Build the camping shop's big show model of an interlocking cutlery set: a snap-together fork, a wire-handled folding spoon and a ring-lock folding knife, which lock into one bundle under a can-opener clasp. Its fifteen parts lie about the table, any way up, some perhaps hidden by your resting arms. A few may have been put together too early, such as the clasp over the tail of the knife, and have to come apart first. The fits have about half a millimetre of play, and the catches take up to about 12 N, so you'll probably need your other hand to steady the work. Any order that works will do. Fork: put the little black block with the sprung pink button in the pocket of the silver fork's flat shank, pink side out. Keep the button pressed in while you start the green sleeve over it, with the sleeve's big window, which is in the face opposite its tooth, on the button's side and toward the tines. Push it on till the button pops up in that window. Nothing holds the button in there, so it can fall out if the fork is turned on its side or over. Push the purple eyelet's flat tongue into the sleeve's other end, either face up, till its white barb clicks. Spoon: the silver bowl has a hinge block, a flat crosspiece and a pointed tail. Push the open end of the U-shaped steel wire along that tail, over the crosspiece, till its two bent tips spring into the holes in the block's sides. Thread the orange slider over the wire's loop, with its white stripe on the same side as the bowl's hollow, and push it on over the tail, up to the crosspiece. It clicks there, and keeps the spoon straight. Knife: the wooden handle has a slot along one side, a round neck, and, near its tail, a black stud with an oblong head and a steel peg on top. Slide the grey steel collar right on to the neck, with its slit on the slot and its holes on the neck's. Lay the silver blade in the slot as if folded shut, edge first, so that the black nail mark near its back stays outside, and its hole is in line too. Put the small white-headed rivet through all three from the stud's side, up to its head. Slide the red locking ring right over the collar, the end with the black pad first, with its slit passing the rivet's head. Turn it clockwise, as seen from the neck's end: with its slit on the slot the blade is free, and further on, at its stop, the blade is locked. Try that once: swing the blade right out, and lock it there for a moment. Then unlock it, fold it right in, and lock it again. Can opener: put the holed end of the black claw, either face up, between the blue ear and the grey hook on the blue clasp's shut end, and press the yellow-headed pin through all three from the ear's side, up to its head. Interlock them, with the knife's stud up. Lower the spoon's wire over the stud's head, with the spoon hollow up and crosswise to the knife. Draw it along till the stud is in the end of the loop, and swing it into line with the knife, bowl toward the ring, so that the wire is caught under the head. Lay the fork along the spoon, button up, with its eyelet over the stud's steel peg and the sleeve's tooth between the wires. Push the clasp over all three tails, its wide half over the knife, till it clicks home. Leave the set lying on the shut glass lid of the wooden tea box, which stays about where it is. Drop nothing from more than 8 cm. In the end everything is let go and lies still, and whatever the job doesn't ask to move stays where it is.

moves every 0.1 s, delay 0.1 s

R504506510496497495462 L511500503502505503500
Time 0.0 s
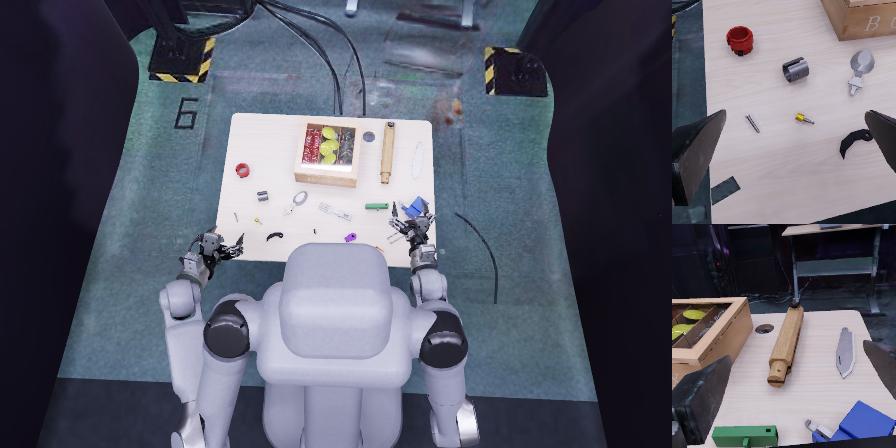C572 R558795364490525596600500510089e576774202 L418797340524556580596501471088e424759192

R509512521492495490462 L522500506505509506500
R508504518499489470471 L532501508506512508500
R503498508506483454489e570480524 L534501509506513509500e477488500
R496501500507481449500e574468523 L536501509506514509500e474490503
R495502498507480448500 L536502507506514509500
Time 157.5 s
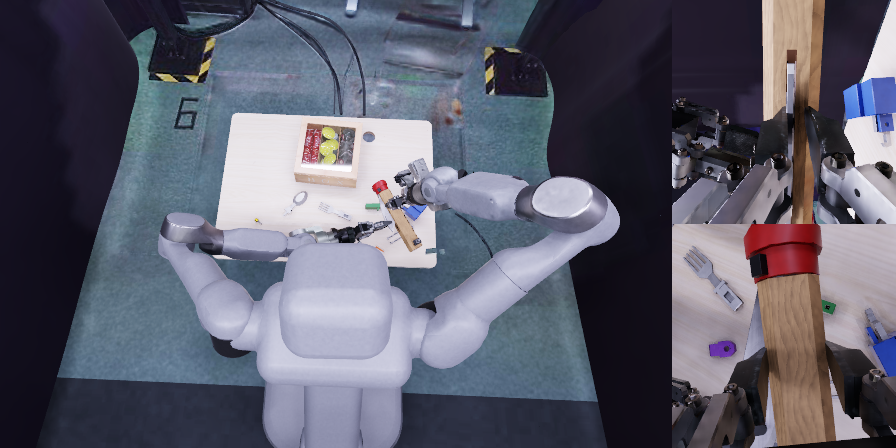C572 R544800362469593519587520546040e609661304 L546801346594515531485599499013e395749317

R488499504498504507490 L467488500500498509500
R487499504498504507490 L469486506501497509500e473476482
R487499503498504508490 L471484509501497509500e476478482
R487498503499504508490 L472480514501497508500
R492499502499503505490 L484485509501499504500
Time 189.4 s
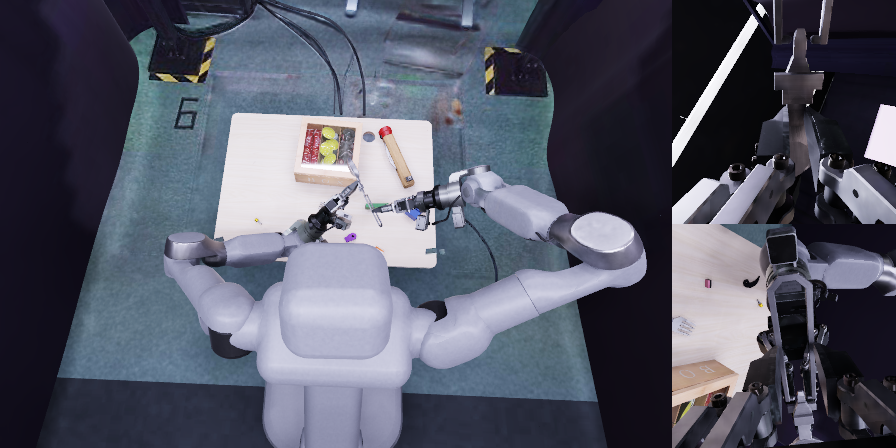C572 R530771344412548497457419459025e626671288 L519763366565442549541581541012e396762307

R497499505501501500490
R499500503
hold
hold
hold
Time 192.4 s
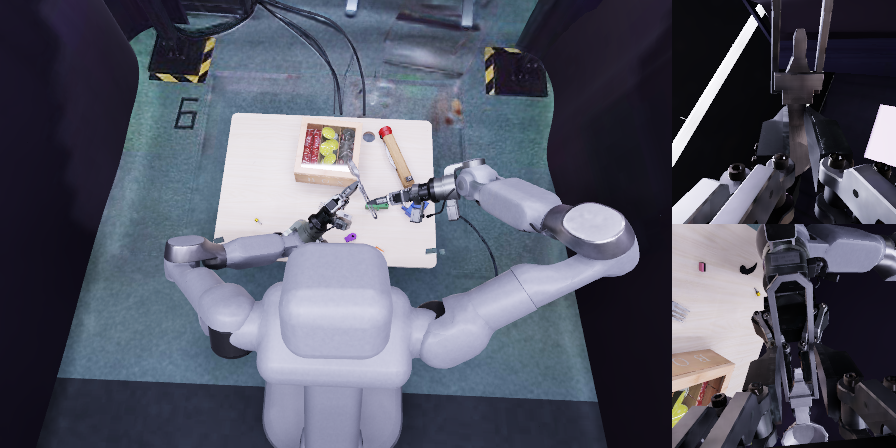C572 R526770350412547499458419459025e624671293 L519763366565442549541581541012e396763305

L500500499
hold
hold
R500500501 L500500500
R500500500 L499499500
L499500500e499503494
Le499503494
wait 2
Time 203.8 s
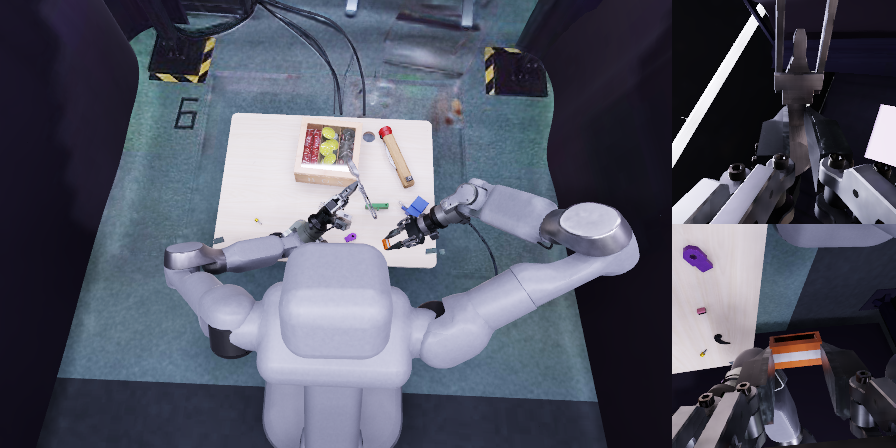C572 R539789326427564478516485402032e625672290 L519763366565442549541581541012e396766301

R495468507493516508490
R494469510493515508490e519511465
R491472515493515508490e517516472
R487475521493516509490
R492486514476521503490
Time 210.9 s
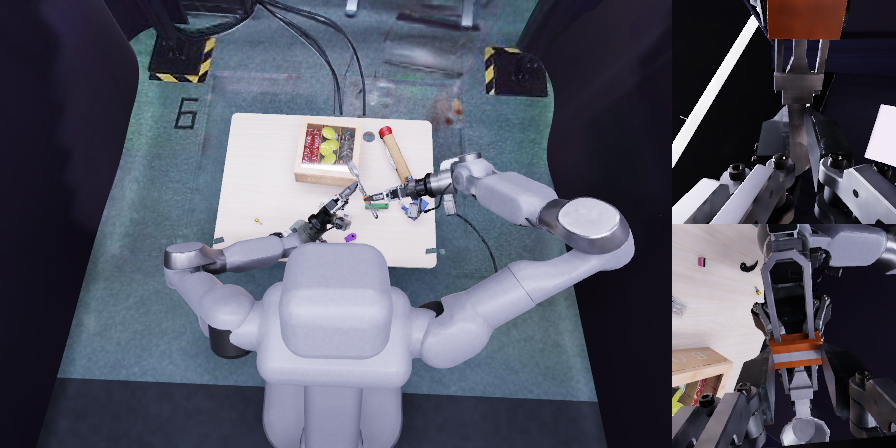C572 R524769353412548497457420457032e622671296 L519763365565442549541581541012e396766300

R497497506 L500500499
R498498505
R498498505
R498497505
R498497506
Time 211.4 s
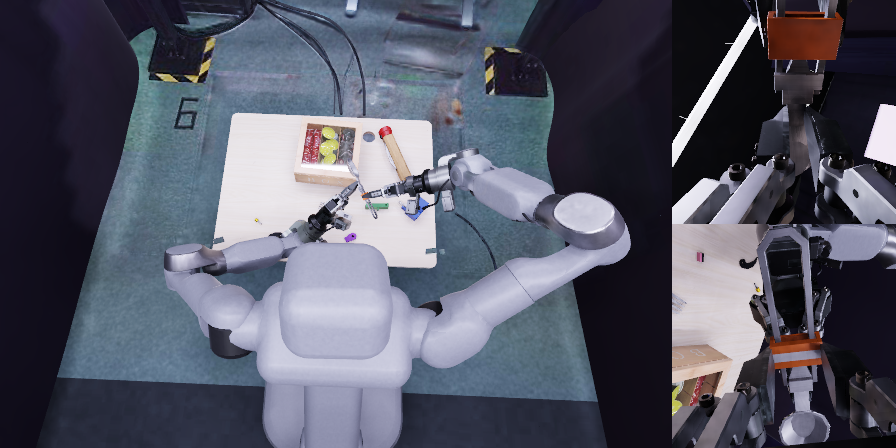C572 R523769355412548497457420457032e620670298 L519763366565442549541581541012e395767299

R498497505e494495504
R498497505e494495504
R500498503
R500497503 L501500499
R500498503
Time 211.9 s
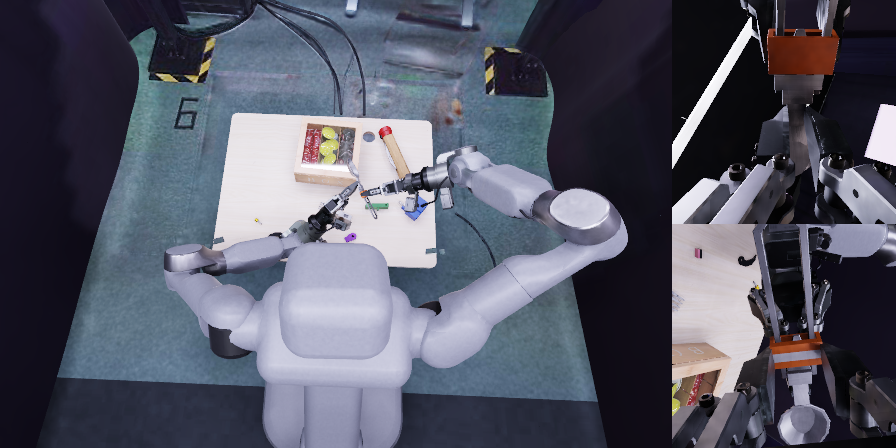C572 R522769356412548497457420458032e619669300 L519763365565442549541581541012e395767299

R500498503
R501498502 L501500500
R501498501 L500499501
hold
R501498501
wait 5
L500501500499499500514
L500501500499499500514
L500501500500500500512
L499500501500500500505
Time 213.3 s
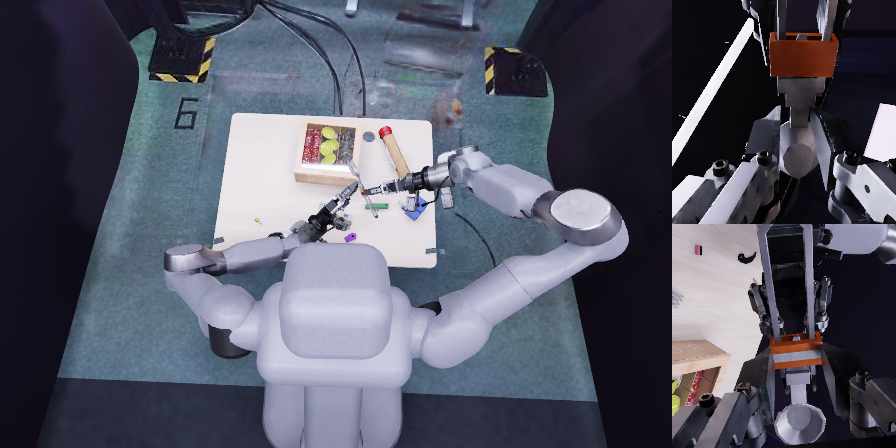C572 R523768357412548498458420457033e619669299 L519763365565442549541581541022e395767299

hold
hold
hold
R507497506497506496490 L499501500
R515493513495512493490
R523496519496515492490
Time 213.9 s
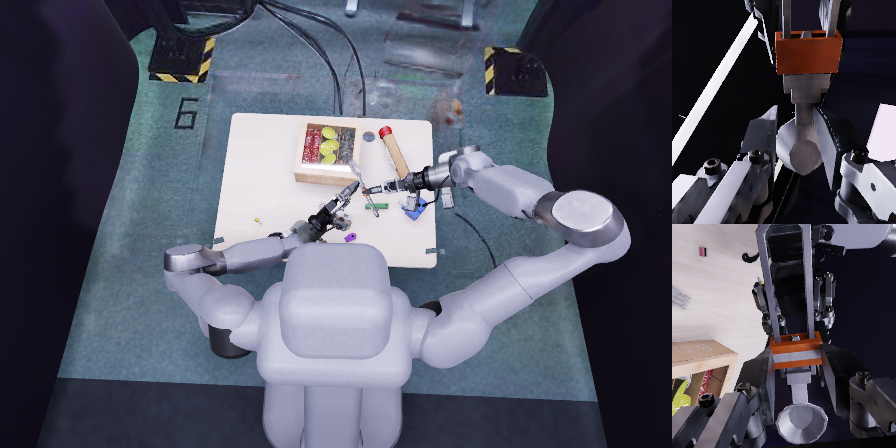C572 R525767359415552503450421465033e619666297 L519763365565442549541581541024e395767299

R526503521496516491490 L499501499
R528509521495516490490e490480493 L498502499
R527511520494516491490e485478498 L498502499
R527515520494516490490 L499502499
R527516519494516490490 L499502499
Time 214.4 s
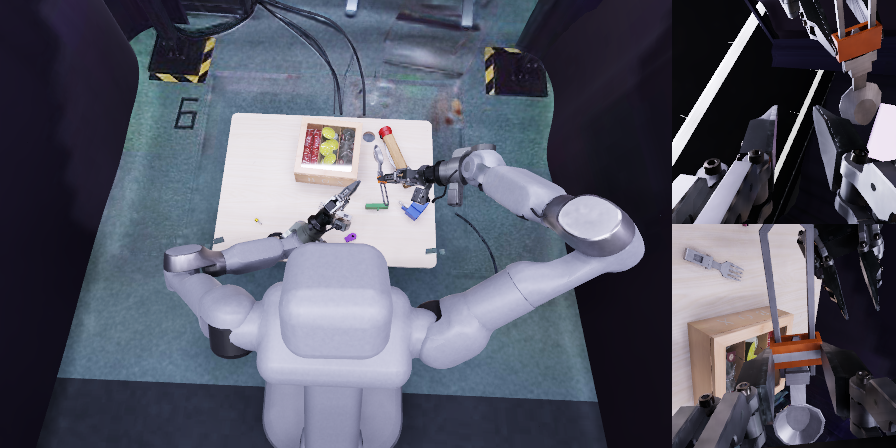C572 R537770369426564519434426488033e616659293 L518763365565442549541581541024e395767299

R526516519495516490490 L499502499
R526517519495516490490 L499503499
R525518518494515490490 L499503499
R525519518494515490490e488496509 L499503499
R526520519494516489490e490499511 L499503498
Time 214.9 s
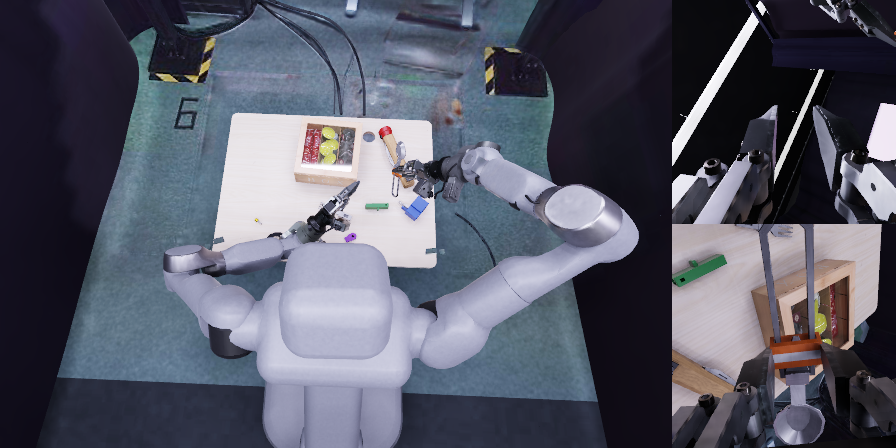C572 R552780379447579531423440521033e607653297 L518764365565442550541581541024e395767299

R523519519494516490490 L499503498
R521519519495515491490 L499503498
R523521518495515490490 L499502498
R523523517494515490490 L499503498
R521523517494515490490e485509522 L499502498
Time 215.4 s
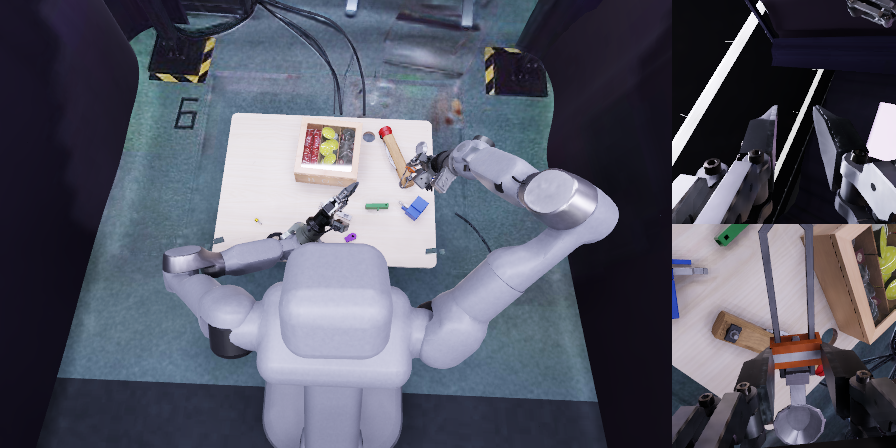C572 R563788387469588535424455547033e600652304 L517764364565442550541581541024e395767298

R521525517494516490490e486512523 L499503498
R518525516494516491490 L499502498
R518526516494515491490 L500503498
R518526516494515491490 L500502498
R518528515494516490490 L500502498
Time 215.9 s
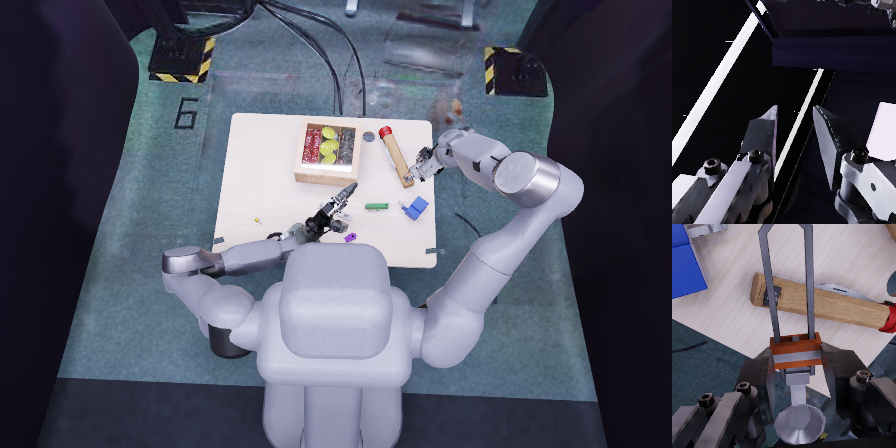C572 R575802395495596529439475575033e590659318 L516765364565442550541581541024e394767298

R516529514494515490490 L499502498
R512532511494515491490 L499502498
R511532510494515491490 L500502498
R505521506496508494490e494526516 L500502498
R501518505498506496490e500523511 L500502499
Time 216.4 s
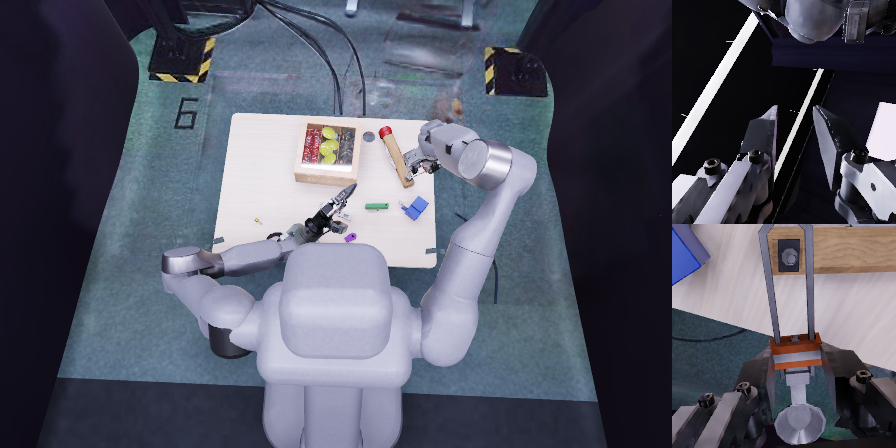C572 R581815399516597517457491590033e581671330 L516765363565442550541581541024e394767297

R500519503498508497490 L500502500
R500520501497506497490 L500501499
R500516501498504497490 L500501499
R501510501499503498490e503514504
R499508500e507512502
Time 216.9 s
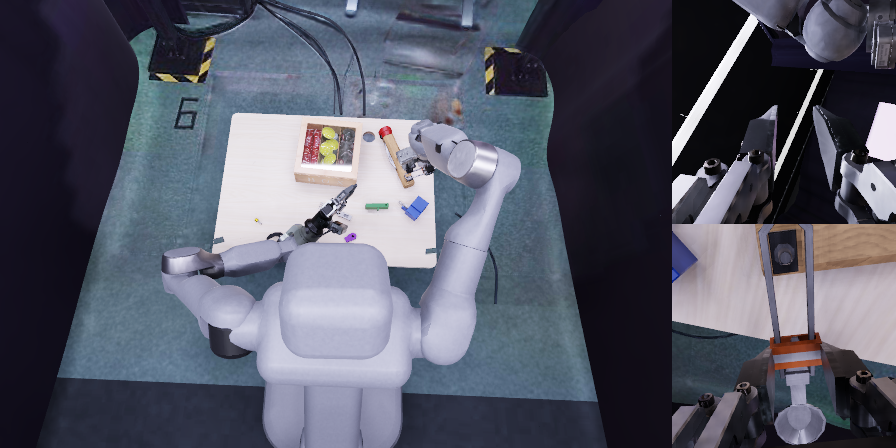C572 R582822400522597513465496594033e579680334 L516766363565442550541581541024e394767297

R498508500
R499508499
R500507500 L500501499
R500506501
R500505501e507507500
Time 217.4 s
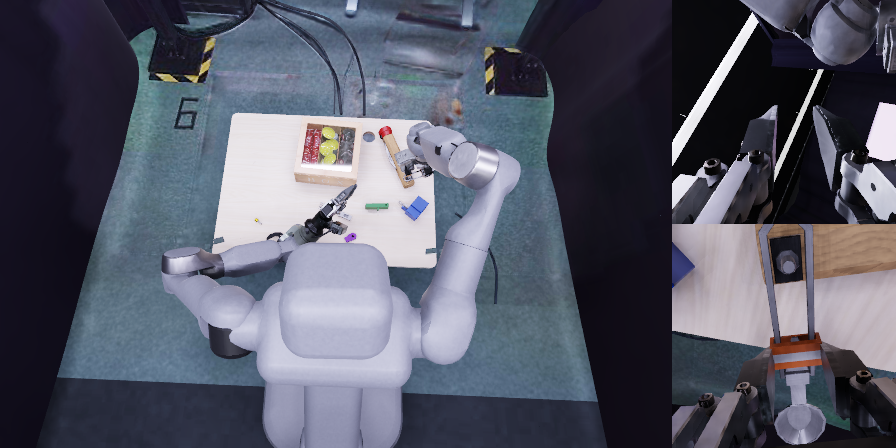C572 R582826400522597512466496594033e581684335 L516766363565442550541581541024e394767297

R499504500e508507500 Le499502495
R499504499 Le499502495
R499503499 L498499502
R500501500 L499499502
L499499502
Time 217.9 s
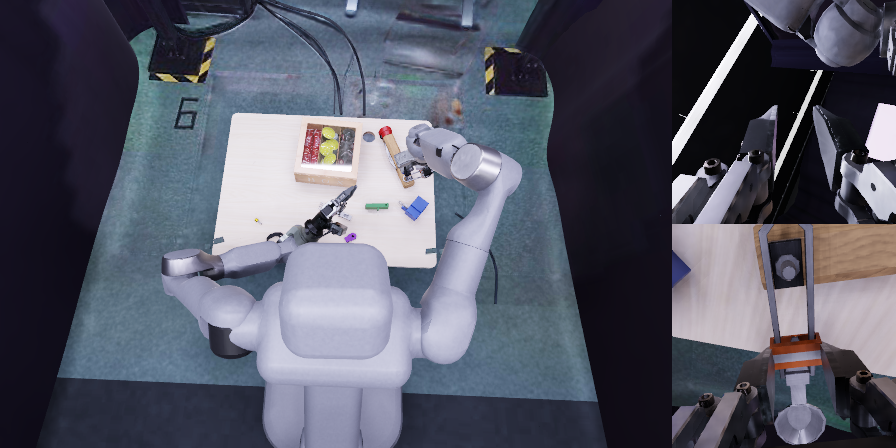C572 R582828400522597512466496594033e582686335 L516766363565442549541581541024e394768296

L500499501
L500498501
L500498501
L499498502
L499498502
L500498501
L500498501
L500498501
L500498501
L500498501
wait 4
R500500500501499498490
R500499501502498495490
R499500500501499497490
R498500500
R500502501
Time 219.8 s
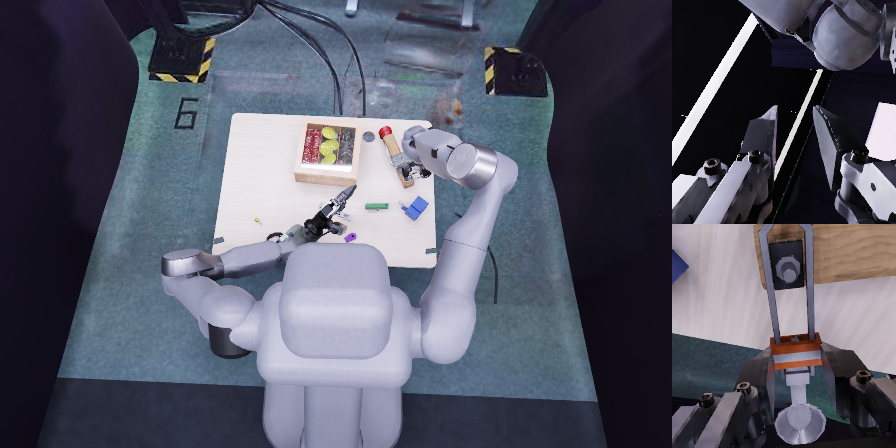C572 R581828400526596514465496593033e581686336 L515766363565442550541581541024e394768296

R501504501e508506499
R500505500e508508499
R499506499
R499506500
R500505500
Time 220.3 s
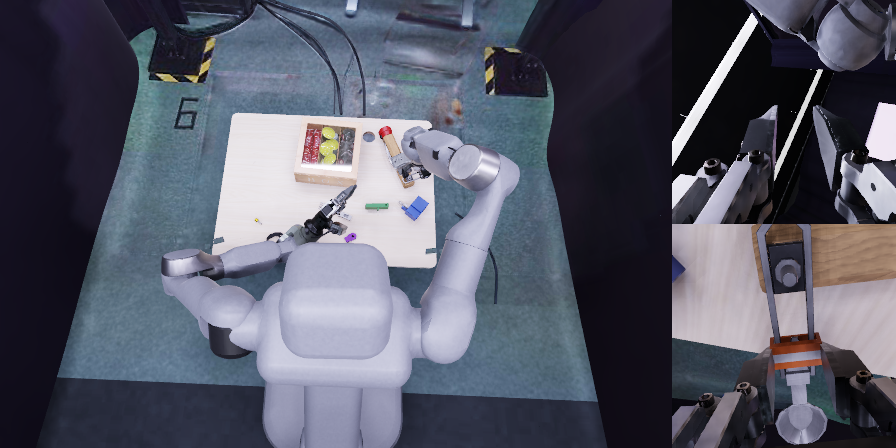C572 R582830400526596513465496594033e582688336 L515766363565442550541581541024e394768296

R500503501
R499502501
hold
Re504502499
Re505502499
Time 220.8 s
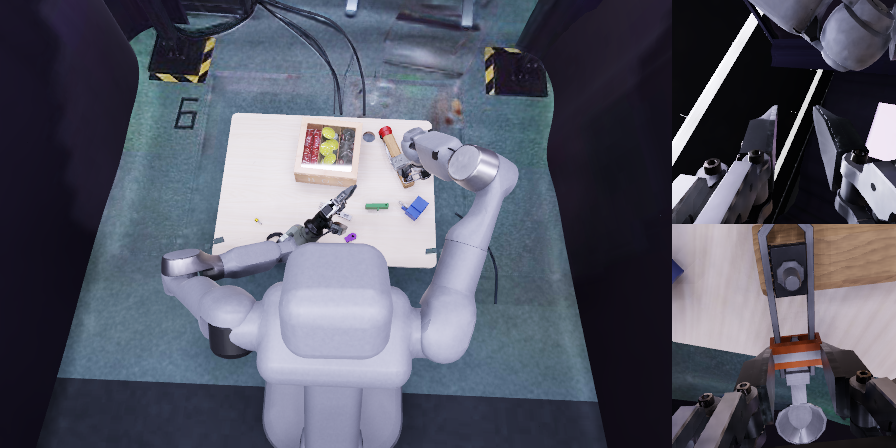C572 R582831401526596514465496594033e582689336 L515766363565442550541581541024e394768296

hold
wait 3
R503500500
R506500500500502500490
R508500501
R508500502
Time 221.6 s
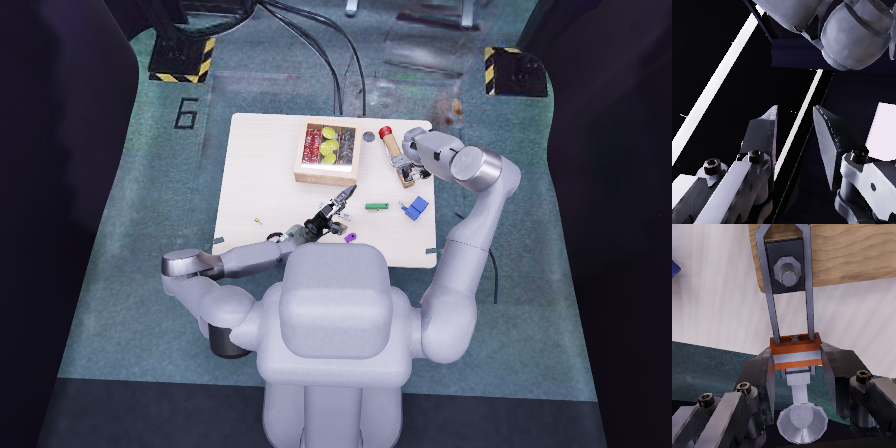C572 R583831401526596514466496594033e584690336 L515766363565442550541581541024e394768296

R506500502
R505500501
R502500503500495500490
R500500506500490500490
R497499509500485499490
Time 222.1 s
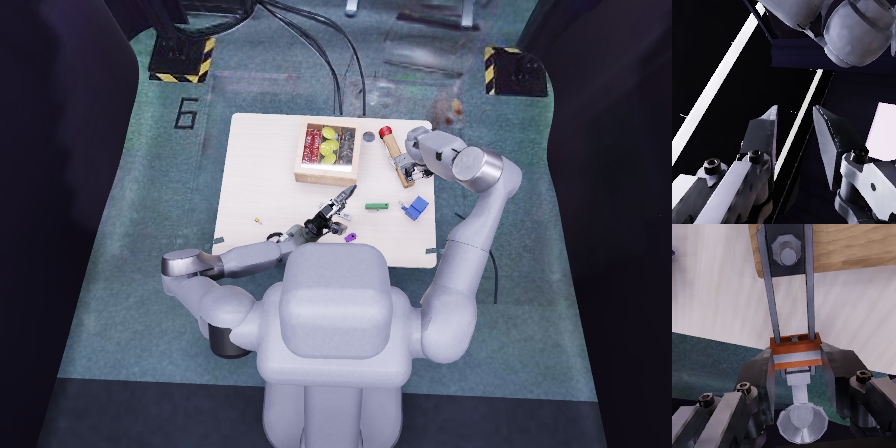C572 R584831403525596515460496592033e585690336 L515766363565442550541581541024e394768296

R495499510501481499490
R493499510501480499490e504499498
R493499509500480499490e506500498
R491500508500481500490
R490500507500481500490
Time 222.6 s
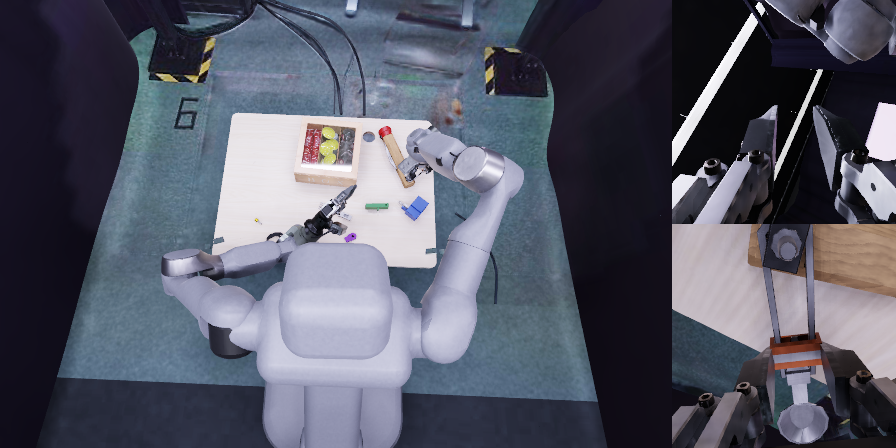C572 R582831408520595524430496571033e585689335 L515766363565442550541581541024e394768296

R491500506500480499490
R490499506501480499490
R490499505500480499490
R490500505500480499490e503499499
R490500504500481499490e505500498
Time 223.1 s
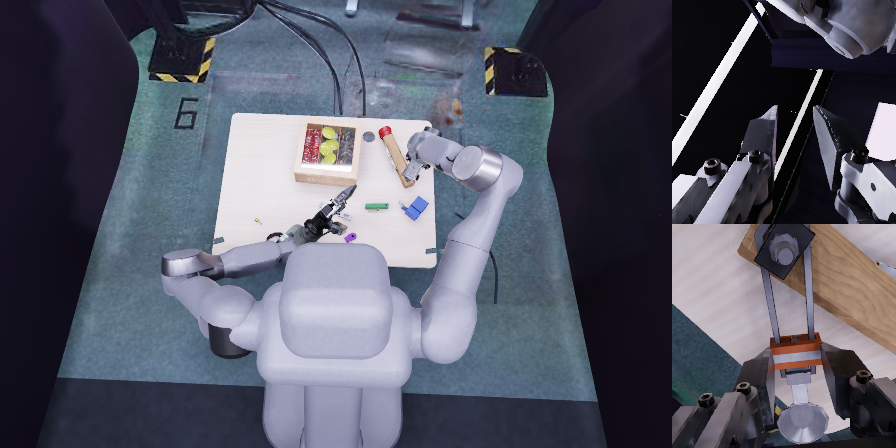C572 R577830412512595531409498541033e584687335 L515766363565442550541581541024e394768296

R488500503500481501490
R487500501500480501490
R488500501500481500490
R488500500500481499490
R488500500500480499490
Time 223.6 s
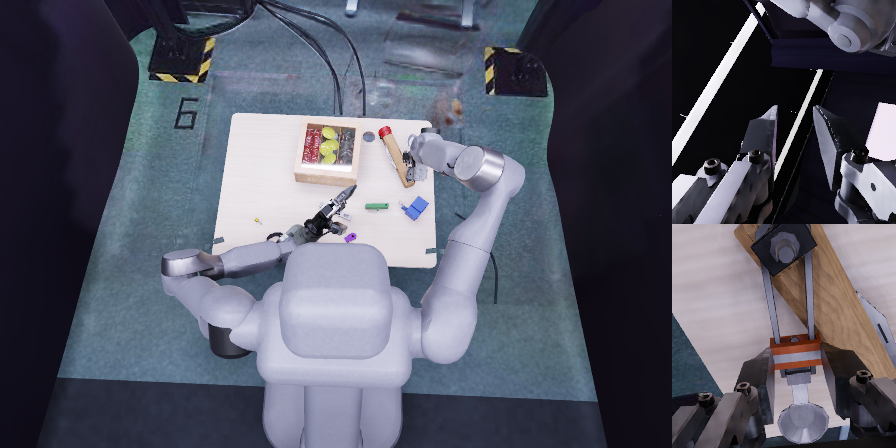C572 R571830414500594533400498506033e585687335 L515766363565442550541581541024e394768296

R488500499499482500490e502501500
R490500498499485500490e504502499
R492500499499489500490
R493500498499489500490
R493500498500488500490
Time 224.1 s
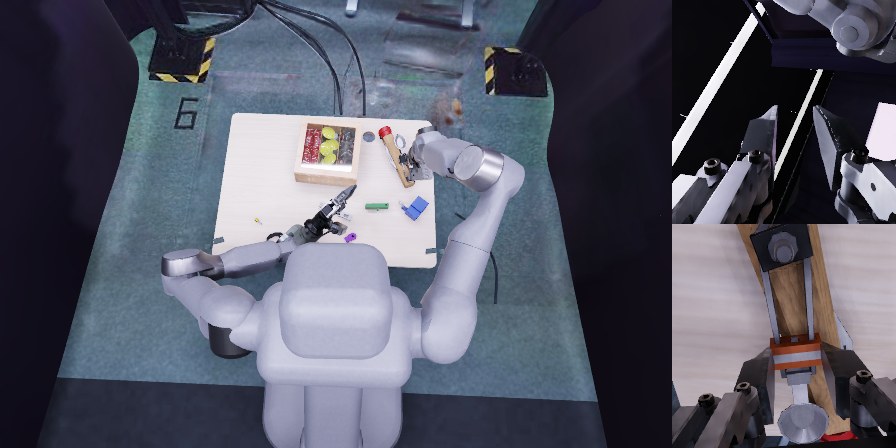C572 R567830414493595531402499481033e584687335 L515766363565442550541581541024e394768296

R495500498500490500490
R496500499500492499490
R495500498500493499490
R496500499500496500490e504501499
R498500499e506502498
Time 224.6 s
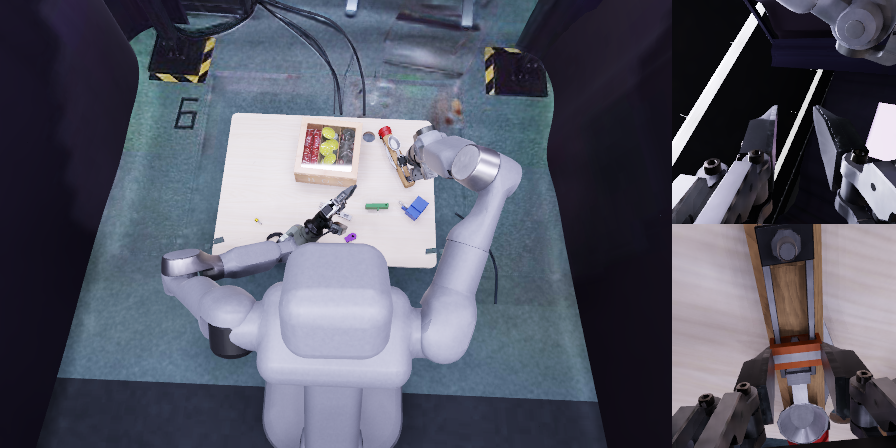C572 R565830413489595530406500465033e583687335 L515766363565442550541581541024e394768296

hold
hold
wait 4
R500500500500500500514
R500500500500500500514
R500500500500500500512
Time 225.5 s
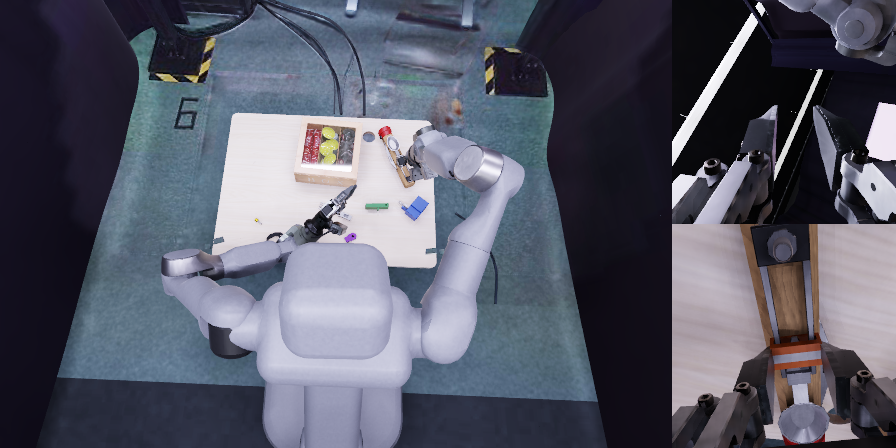C572 R564830413488595530406499465037e585688335 L515766363565442550541581541024e394768296

R501500500500500500505
hold
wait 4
R500499499 L497508502493500505500
L494517504486500509500
L492519502484500510500
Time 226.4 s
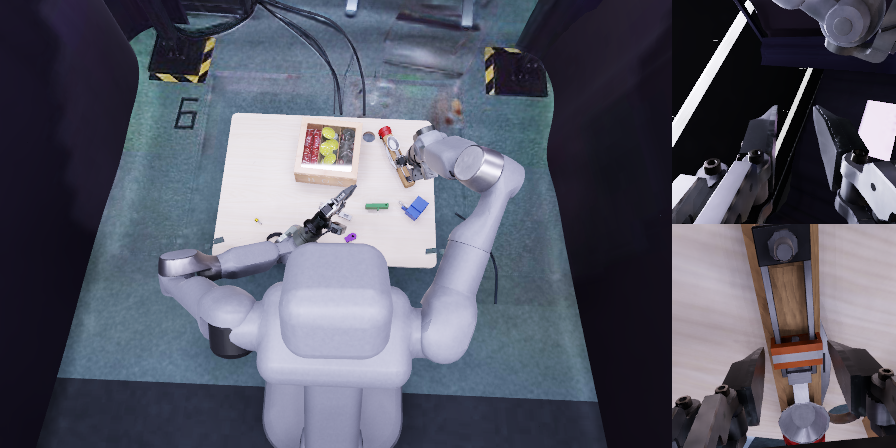C572 R564830413488595530406499465045e585687335 L515769364567449554536586536024e391765295

R500499500 L494517500483500509500
R500498499 L494516500483500509500
R500498499 L494516500484500509500
R501498500 L494517500484500509500
R501499500 L494518500484500510500
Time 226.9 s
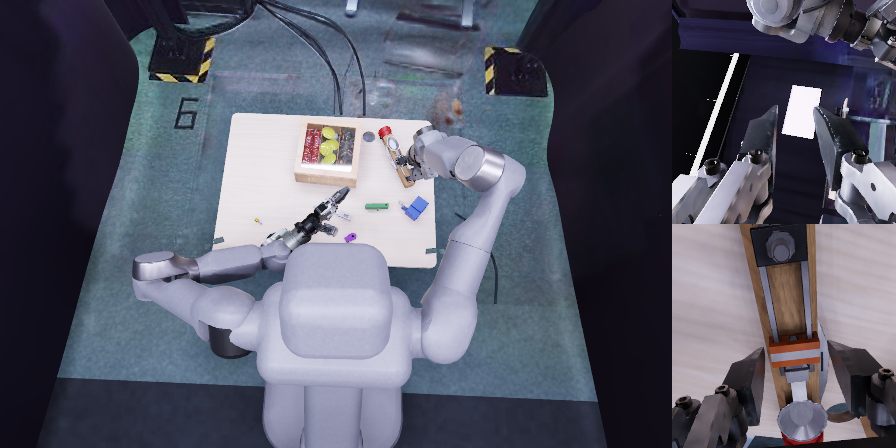C572 R564829413488595530406499465045e585687335 L511780367574484566517598505024e380754291

R501499499 L494517500484500510500
R500499499 L494516500484500509500e489485492
R501498499 L495516500484500509500e491487493
R501498499 L494515502484499509500
R501498499 L494514503484500510500
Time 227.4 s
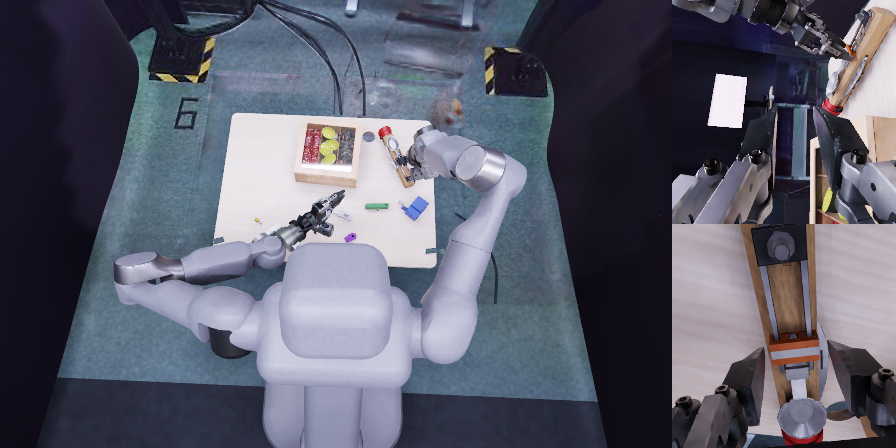C572 R564829412488595530406499465045e585686334 L508792368573519566497597475024e374746289

L494514503485500510500
R501499500e505501498 L494514504485499509500
R501499499e505501498 L494516503484499509500
R499498499 L495515504485500510500
R499499499 L495514505485500510500
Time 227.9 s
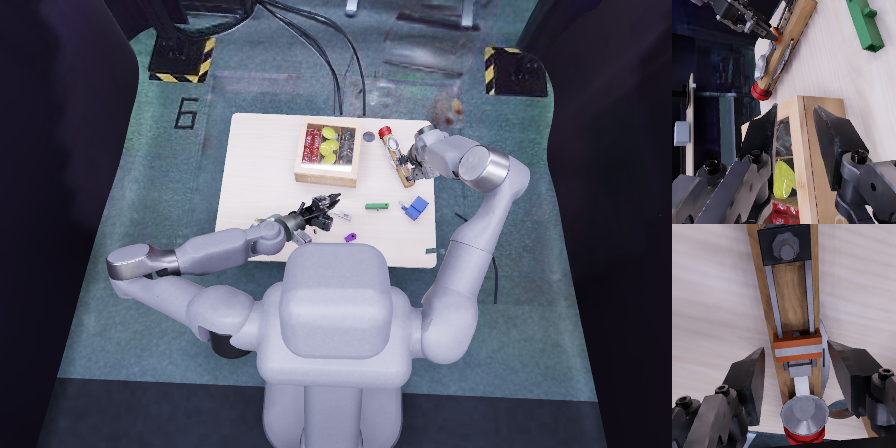C572 R565828412488595530406499465045e586686334 L505801368567549557481584450024e374742293

R500498500 L495515505485499509500e509504516
R500498500 L494517506485499510500e511506518
R500498499 L495518505484499510500
R500498499 L494517507485499510500
L494518508485499510500
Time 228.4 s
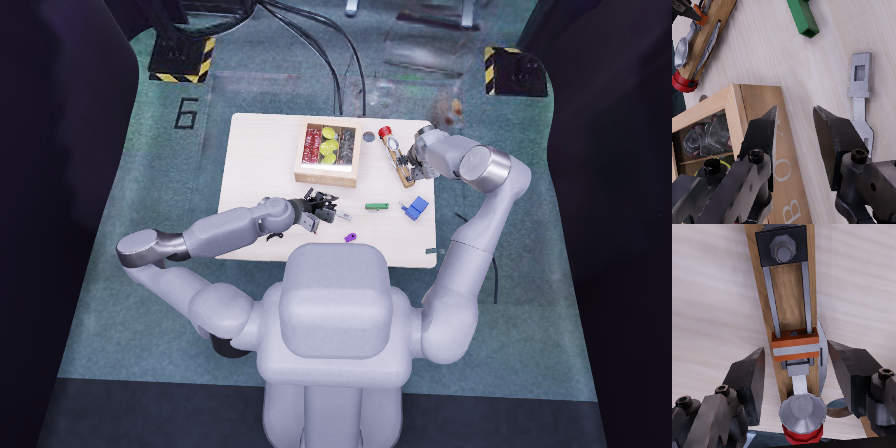C572 R565827412488595530406499465045e587685333 L503812368553577536466558426024e381742305

R500498500 L494519507485498510500
L494520506485498510500
R501498499 L494522503484499510500
R501498499 L495522504483499510500
L495522505483499511500e531504528
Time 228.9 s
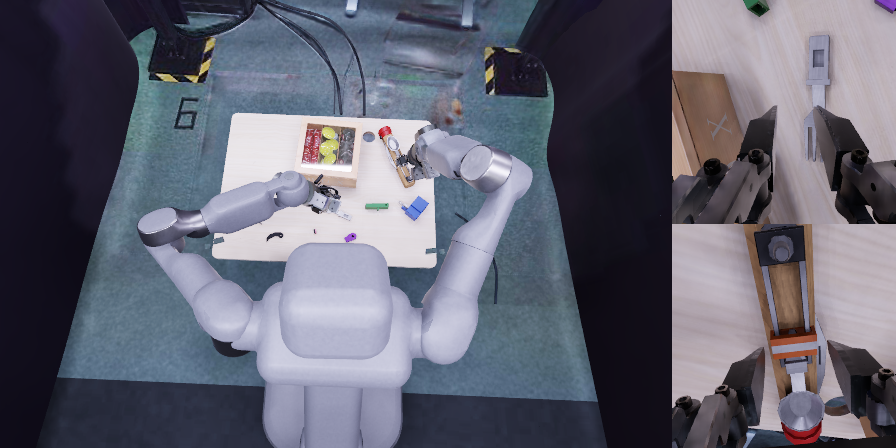C572 R565826412488595530406499465045e587685333 L502821369539591514459531414024e391742317

L495521505485498511500e532505525
R501500499 L497518505487498509500
L497514504490499506500
L497512503494499504500
L498511501496499503500
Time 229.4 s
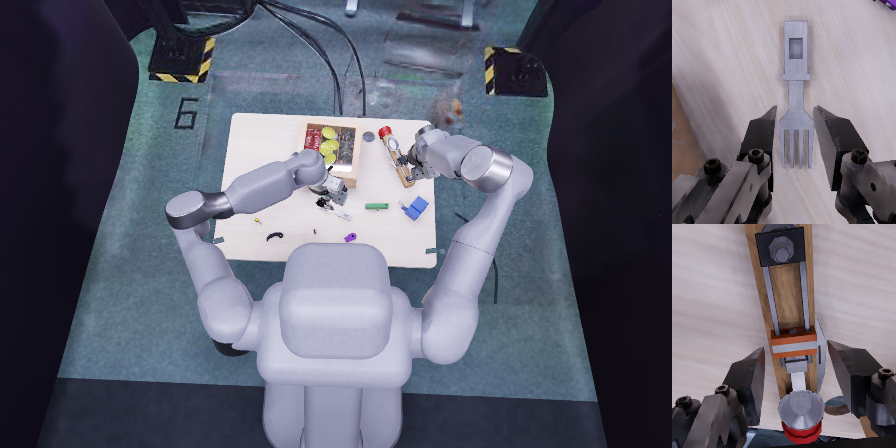C572 R565826412488595530406499465045e587684333 L501829370524597493457505410024e405743328

L500510499497499502500
L499509499497499502500
R500499500 L499508498497500502500
L500508498e506495506
L500508499498500501500e505494506
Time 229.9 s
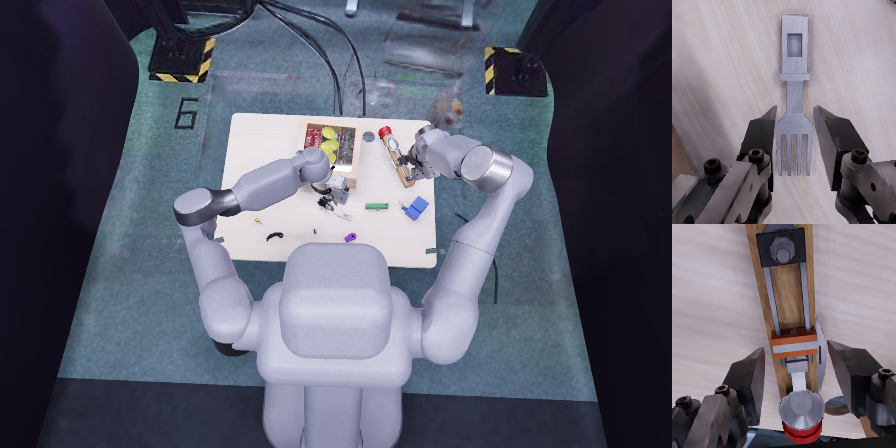C572 R565826412488595530406499465045e587684333 L502833369521597489457499410024e409744330

L497506500
L498503500
L498502500
L498501500
L499501500
hold
L499502499
L498502499
L498502499
L499502499
L499502499
L498502499
L498502499
L499502499
L499502499
L498502499
L498502499
L499502499
L499502499
L498502499
L498502499
L499502499
L499502499
L498502499
L498502499
L499502499
L499507498
L500511498
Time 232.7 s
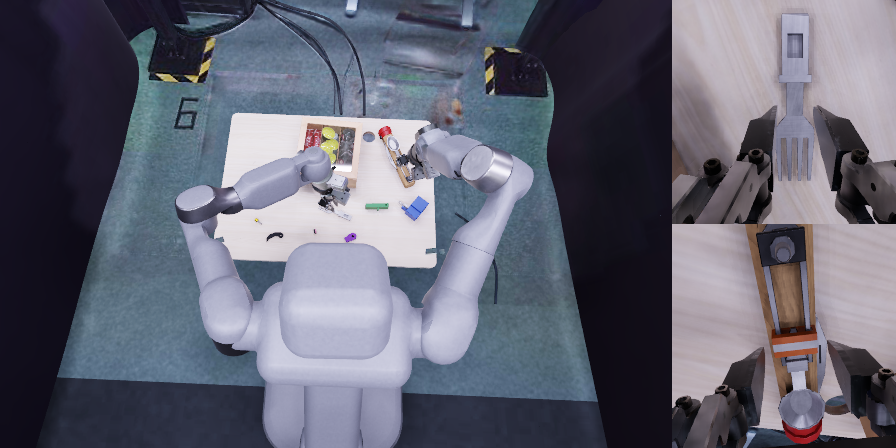C572 R565826412488595530406499465045e587684333 L502835370521597488457498410024e411743332

L500510497499499501500
L500508498
L500508499
L499509499
L499508499
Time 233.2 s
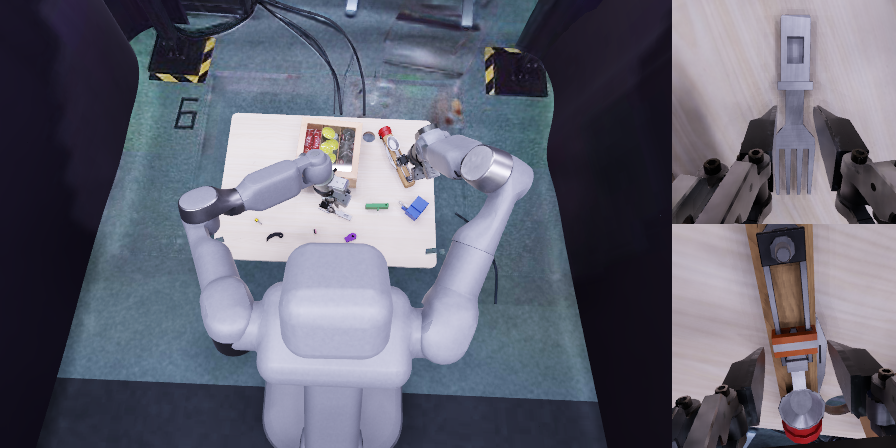C572 R565826412488595530406499465045e587684333 L503838369520597488458497409024e412744331

L499507499
L499508499
L499507499
L499505499
L499504499
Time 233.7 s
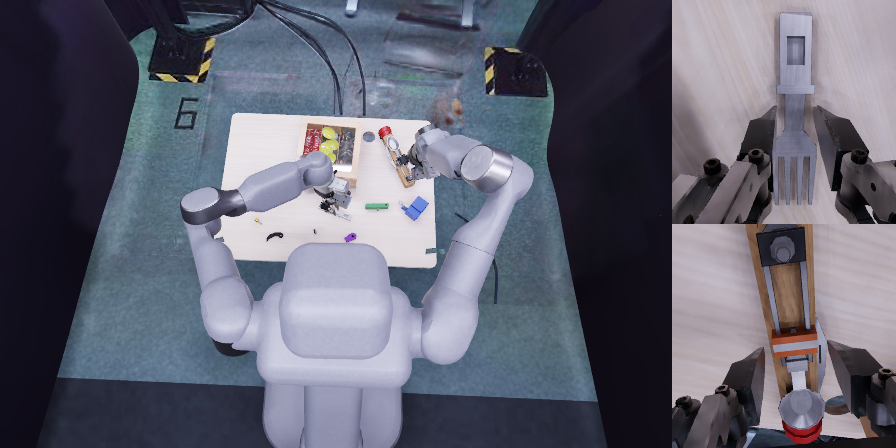C572 R565826412488595530406499465045e587684333 L503840369520597487458497409024e413745331

L499504500
L499503500
hold
hold
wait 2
L499501499500500500475
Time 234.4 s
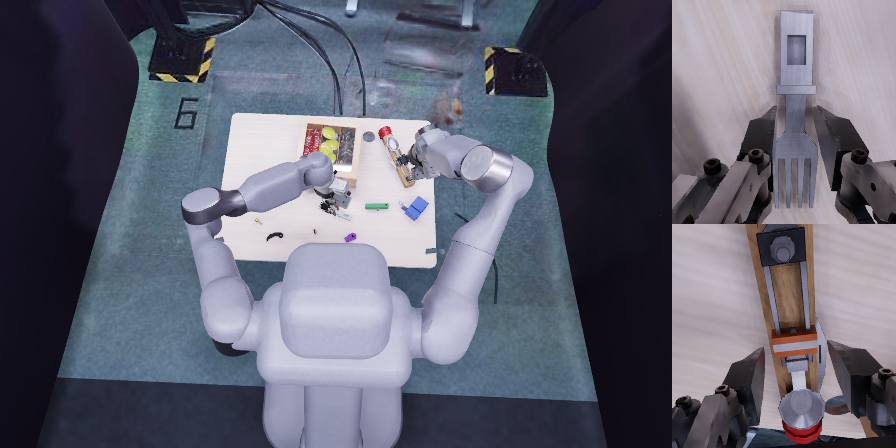C572 R565826412488595530406499465045e587684333 L503841369520597487458497409024e413746331

L499501499500500500475
L499500499500500500483
L499500500500500500488
L499500500500500500488
L499500500500500500488
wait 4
R490499491498506501483 L500493500
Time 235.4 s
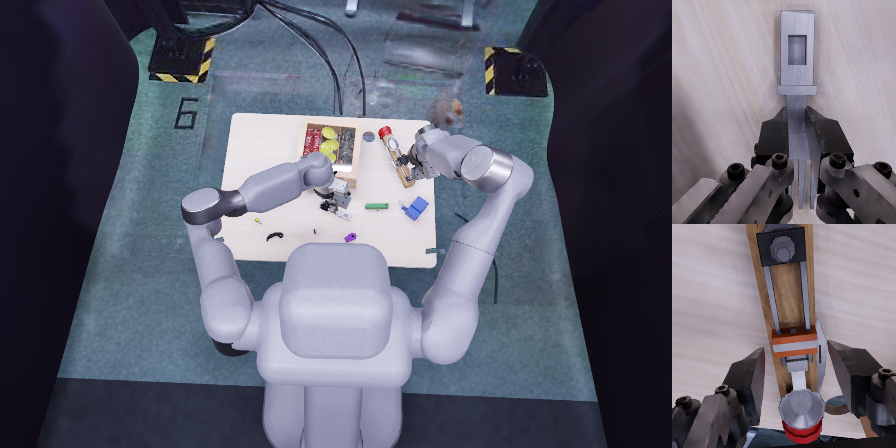C572 R565826412488595530406499465045e587684333 L503841368520597487458497409012e412746331

R480497483496513502483 L500486500
R470496477494514503488 L501479501501501499490
R468495476494514504500 L502475501
R477496484496509503500 L503481501501501499490
R478496484496510502500 L499481501504505498490
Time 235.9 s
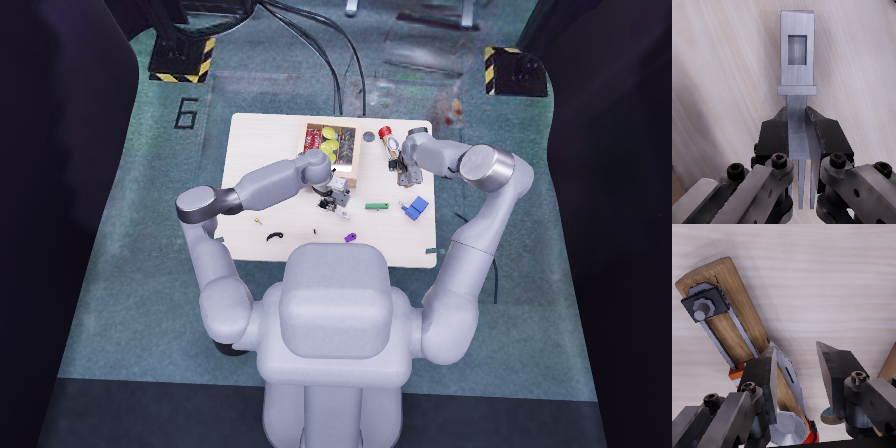C572 R554825402490597524401493489030e586681332 L502834369520597488457498410012e409742331

R475496481495514502500 L493479499506507498490
R477497485497509502500e501500500 L494483500504505499490
R478497485497509502500e503502500 L494484498504506498490
R475498479495515503500 L487484499506508498490
R477498483496510503500 L489487500505506498490e484486494
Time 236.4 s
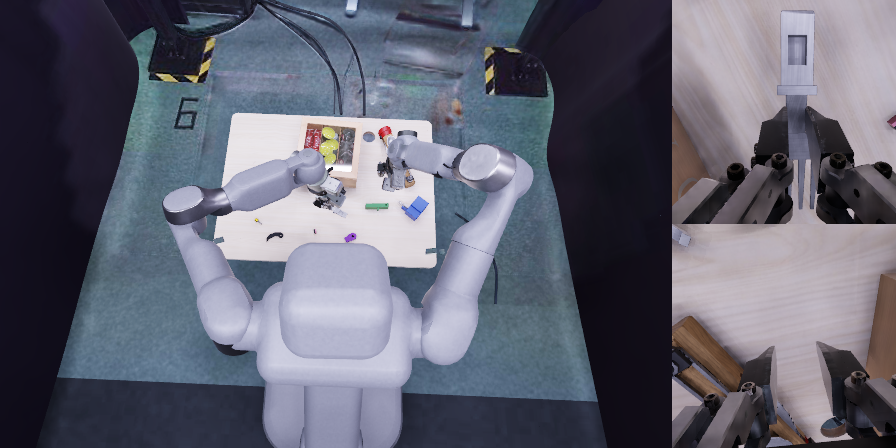C572 R545823394492598519401490511030e585680332 L498827368522597493448505415012e403738329

R477498484496509503500 L490488498504506498490e484487493
R476498481495514503500 L484488496505508498490
R478498484497510502500 L486491498504506499490
R478499483496510502500 L487492497504506499490
R475499479495514502500e502508502 L483491497505508498490
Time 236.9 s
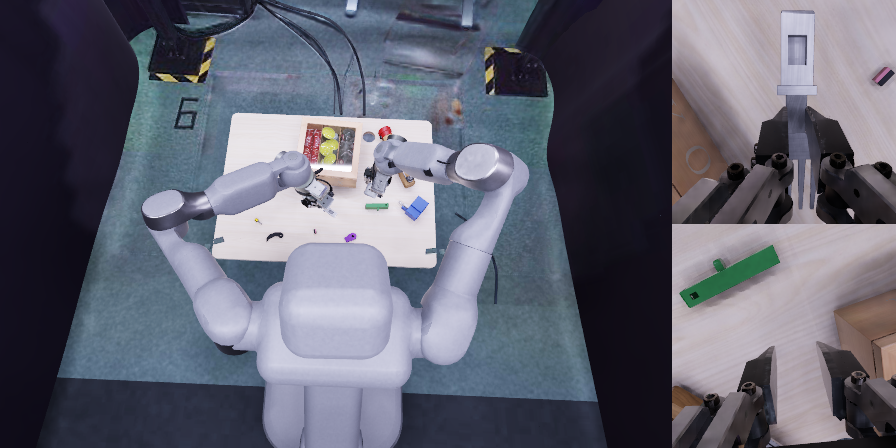C572 R534822385491599513406487533030e584681333 L490822367524597498439514422012e394733324

R478499484496509502500e504509502 L485493499504505498490
R476499482496510503500 L487493498504505498490
R476499480495515503500 L484492497506508498490
R479500483496509502500 L485494498504506499490
R479501483496509502500 L487494496504506499490
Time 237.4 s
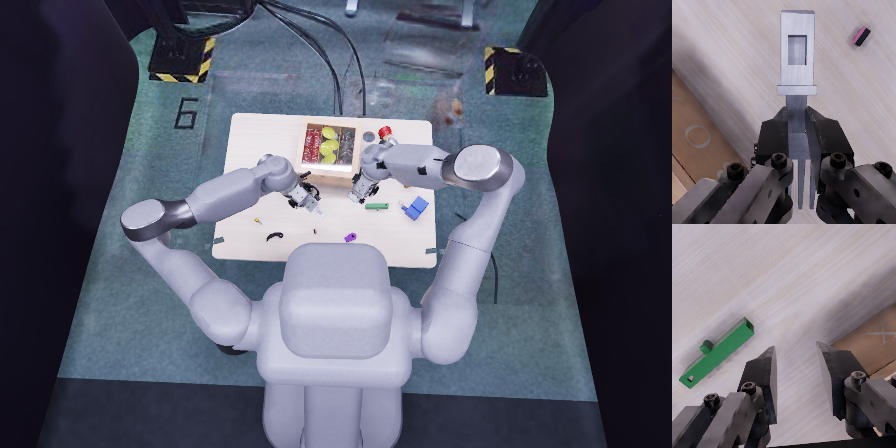C572 R521822375489599507417487555030e584684334 L481819367527596503431522431012e384729316

R475501479495515503500e502513503 L482493497506507498490
R478500483496510502500e504513503 L485495498504505499490
R478501482495510503500 L486495497504506499490
R474501480495515503500 L483494497505508498490
R480501483496510502500 L484496498504505498490e488499480
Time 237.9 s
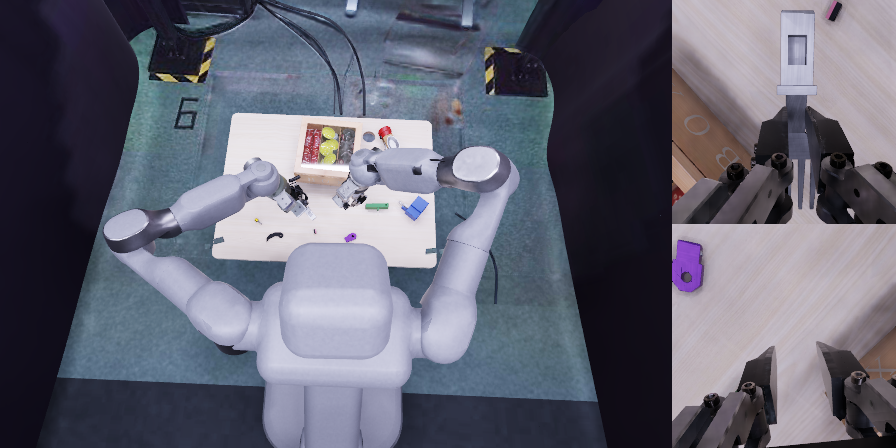C572 R511822368486599502432489572030e584688336 L473817366530595508425529441012e377727308

R477502482496509503500 L486496498504505498490e489500480
R474503481495514503500 L483494497505507498490
R479503483496510502500e501517503 L485495499504505499490
R478504483496510503500e500519503 L487495499504506498490
R474506480495515503500 L483495498506508497490
